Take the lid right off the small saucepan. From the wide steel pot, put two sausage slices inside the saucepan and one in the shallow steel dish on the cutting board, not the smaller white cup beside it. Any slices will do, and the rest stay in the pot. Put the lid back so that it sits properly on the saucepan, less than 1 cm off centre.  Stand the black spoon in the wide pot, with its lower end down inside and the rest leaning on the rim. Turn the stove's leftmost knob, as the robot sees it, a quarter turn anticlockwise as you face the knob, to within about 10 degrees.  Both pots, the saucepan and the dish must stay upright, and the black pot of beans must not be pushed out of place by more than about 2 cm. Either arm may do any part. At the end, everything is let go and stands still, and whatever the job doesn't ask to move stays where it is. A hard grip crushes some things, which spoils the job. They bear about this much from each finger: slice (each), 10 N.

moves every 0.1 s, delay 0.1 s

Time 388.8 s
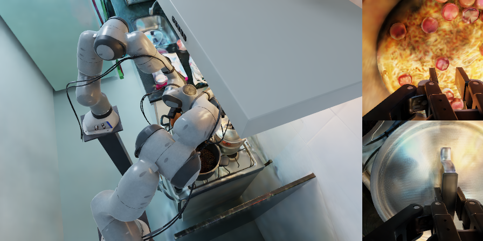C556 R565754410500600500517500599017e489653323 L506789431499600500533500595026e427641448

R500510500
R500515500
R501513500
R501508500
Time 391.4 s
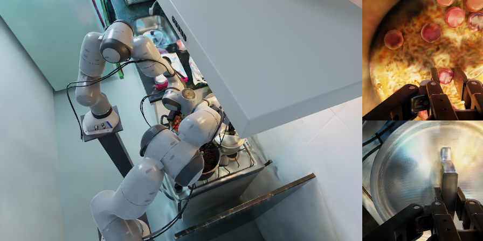C556 R564769410500600500517500598026e491658325 L505797432499600500532500595017e432645448

R501500500500500500514
R500494500 L500495500
R500489500 L500489500
R500480500 L499478500
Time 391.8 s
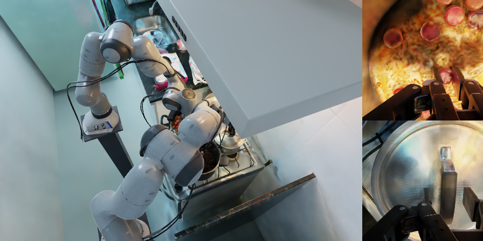C556 R564767410500600500517500598040e491657325 L506796432500600501532500595017e430643448

R499476500 L498471499
R499475500 L497459500
R498476500 L497452500
R499484501 L497462499
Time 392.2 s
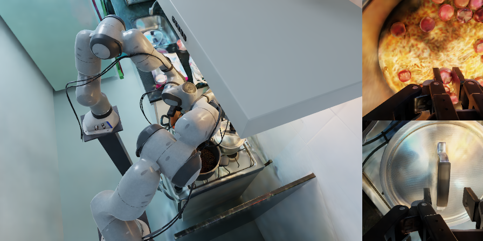C556 R565756410501600500518500598040e489654324 L506780432500600501532499595017e422638447

R499492501 L497479499
R499497501 L498492499
R500498501 L499491500
R499497501 L498489500
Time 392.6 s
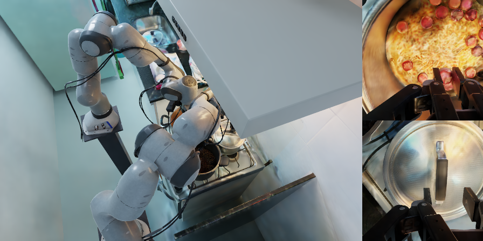C556 R565754410501600500518500598040e488653323 L506773432500600501532499595017e416634446

R499497500 L498491499
R499497500 L499493500
R499497500 L499492500
R499497500 L498491499
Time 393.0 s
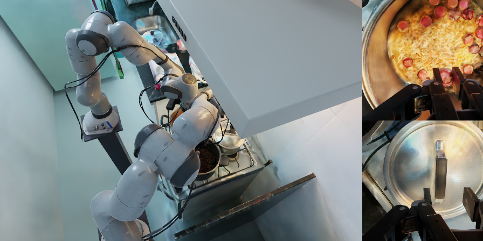C556 R565752410501600500518500598040e488652323 L506770432500600501532499595017e413633446

L498494499
L498498499
hold
hold
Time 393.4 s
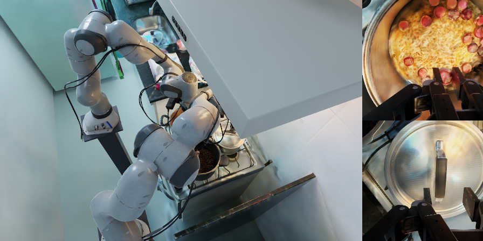C556 R564752410500600500517500598040e488652323 L505768432499600501532499595017e412633446

hold
hold
hold
hold
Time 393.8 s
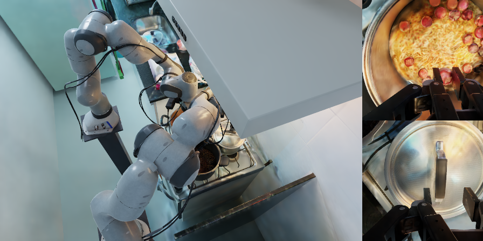C556 R564752410500600500517500598040e488652323 L505769431499600500532500595017e411632446

L497493508500494500500
L495487517500488500500
L492482524500486500500
L491484524500485500500
R494491502 L490489524500483500500
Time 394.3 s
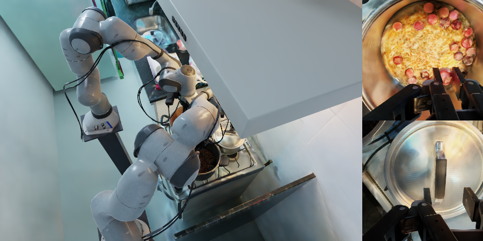C556 R564752410500600500517500598040e487652322 L503763440499600500512500599017e406630446

R488483503 L490491525500483500500
R479476503500500500490 L491494525500483500500
R475478501500500499490 L491495525500483500500
R472489501500499499493 L491498526501483500500
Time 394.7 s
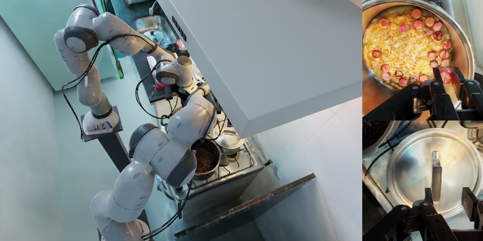C556 R557744411500600500517500599030e483648321 L499760451499600499486501599017e401629447

R472497501500498498500 L490499526501482500500
R473503502500497498500 L491500526500482499500
R473504501500497497500 L491500527500483499500
R473504500500497497500 L491500527500484500500
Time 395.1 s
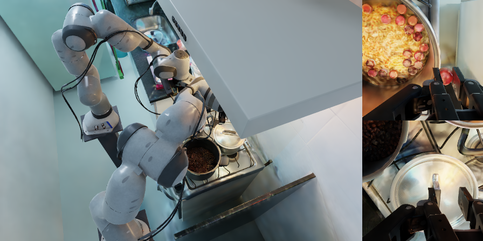C556 R545743413502600500512499599030e477643319 L495760462500600499460501592017e398628448

R473504500500497497500 L491500526501484500500
R473504500500497497500 L491501526501484500500
R473504501500497497500 L490501526501485500500
R472504501501497497500 L491501527500485500500
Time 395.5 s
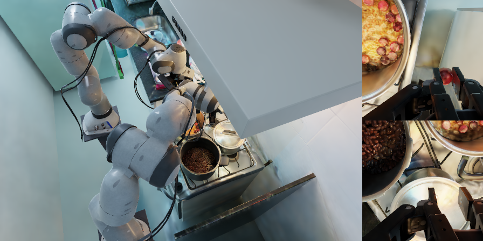C556 R534745413505600500507499600030e471639316 L491760473499600499439500579017e397628450

R473504501501497497500 L492502527500486500500
R474504500500497497500 L491502527501487499500
R473504500500497497500 L492503526501487499500
R473504501500498497500 L491503526501487500500
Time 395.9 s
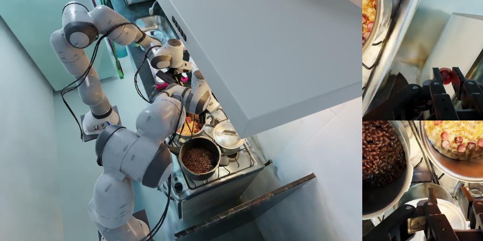C556 R522747414508600501501499600030e466636315 L487761484500600499424500565017e396628452

R473504500500498497500 L491503527500487500500
R473504501500497498500 L492504527500487500500
R473504501501497498500 L493504526500487500500
R474504500501497497500 L493503526500487500500
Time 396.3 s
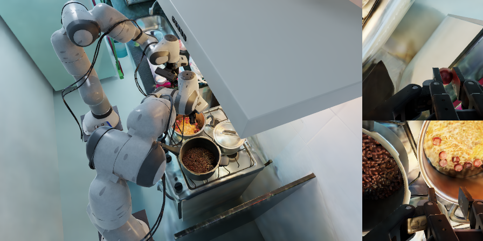C556 R510748415510599502497498600030e462634313 L483762495500600499413500548017e396628454

R473504500501497497500 L493503527501487500500
R473504501500497497500 L492503527501487500500
R474503501500497497500 L492504526501487500500
R474504501501497497500 L492503527500487500500
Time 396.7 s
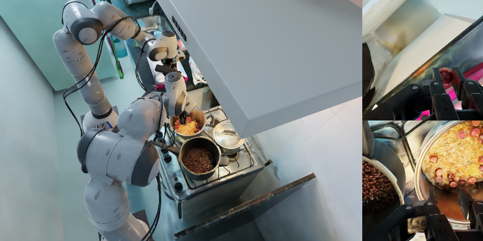C556 R499750416514599502491499600030e458633312 L479764506500600499405500530017e398629457

R473504500501497498500 L492503528500488500500
R473504500500497498500 L493503527500488500500
R473503501500497497500 L493503526500487500500
R474504501501497497500 L492503527500487500500
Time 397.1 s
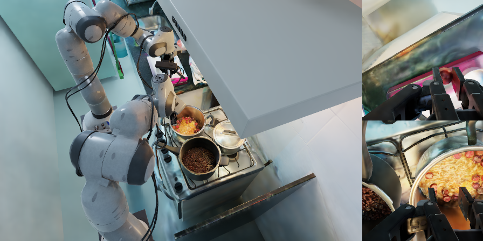C556 R487751417516599504486499599030e454632311 L475765518500600499401500511017e399630460

R474504500501497498500 L492503527501487500500
R474504501501497498500 L492504527501487500500
R473503502500497497500 L493504526500487500500
R473504501500497497500 L492504528500487500500
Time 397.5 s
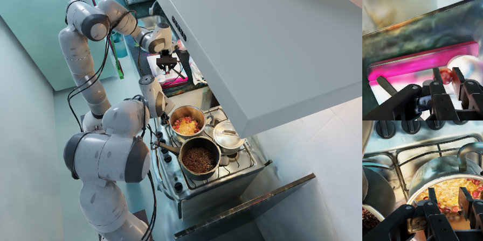C556 R475753418519598505481498598030e451631311 L471766529500600500400500491017e401631464

R474504500501498497500 L492503527500487500500
R474504501501498498500 L492503526500487501500
R473504501501497498500 L492503527500487501500
R474506502500497498500 L493503528500487500500
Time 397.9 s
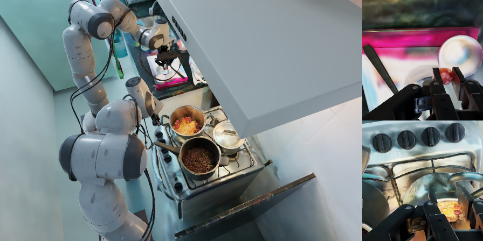C556 R463755419521598506477499597030e449632312 L468768540500600500404500471017e404633469

R475509502500497497500 L492503527500487500500
R477514504500497497500 L492503526500488500500
R479515506501497497500 L492503527500488500500
R484520507501497498500 L492503527500487500500
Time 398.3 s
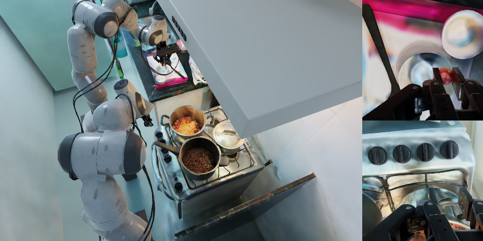C556 R453759420524597507472500596030e448633316 L464769551501600500411500454017e407635473

R487523507501497498500 L491503527500487501500
R493526508501497498500 L494502524500488501500
R497527508 L495502522500489500500
R502527508501499499500 L497501513500494500500
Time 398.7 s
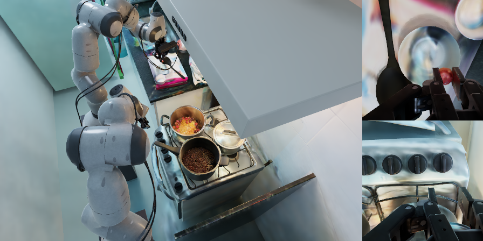C556 R449770422526596509468500595030e450637324 L461770561500600500422500438017e409638477

R505527508501498499500 L498500504
R507527508
R507527507500499499500
R507526508
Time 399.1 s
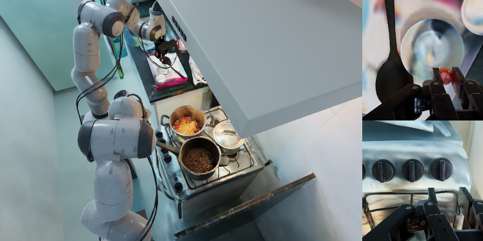C556 R452781425526596509466500594030e453643332 L460770562500600499422500437017e410639478

R507525507501499499500
R505515505
R504513503
R503512504
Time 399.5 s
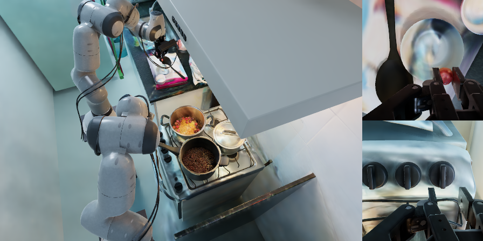C556 R454789427527596510465500594030e455648338 L460770562500600500422500437017e409639478

R504516504500499499500
R503512504
R503507503
R501506502
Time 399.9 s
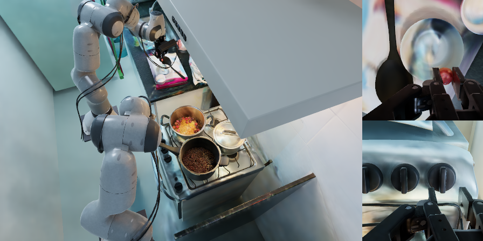C556 R455794429527596510464501593030e456651341 L460770562500600500422500437017e409639478

R502508502
R502508502
R502506502
R501507502
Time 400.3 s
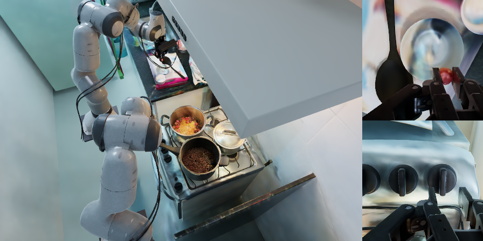C556 R456797429527596510464501593030e456653342 L460770562500600500422500437017e409639478

R501504501
R500502501
hold
hold
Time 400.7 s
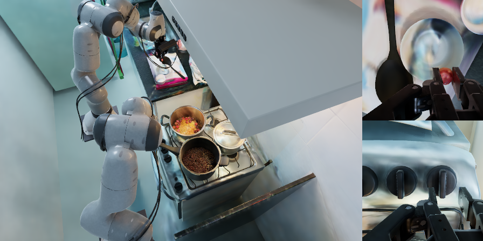C556 R456798430527596510464500593030e456654343 L460770562500600500422500437017e410639478

hold
hold
R502506500 L501510501
R503512501 L503520501499500499500
R504517502 L505529503498500498500
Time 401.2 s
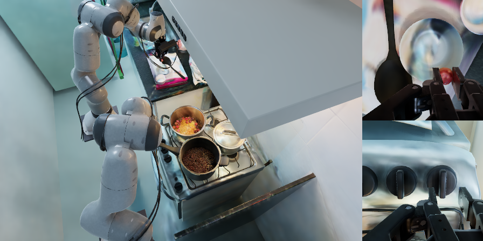C556 R457800429527596510464500593030e456655344 L460774562500600499422499437017e411640480

R504517504 L506529503498500497500
R504513503 L504527504
R503511503 L504527502499500498500
R502508502 L504528502
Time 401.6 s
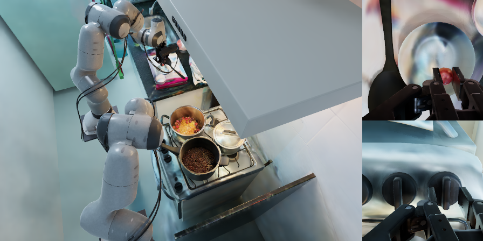C556 R458806430527596510464500593030e456659347 L461785563502600497422500437017e416645485

R501507502 L503527502
R501504501 L502521502
L502517501
R500500501500499499470 L502513502
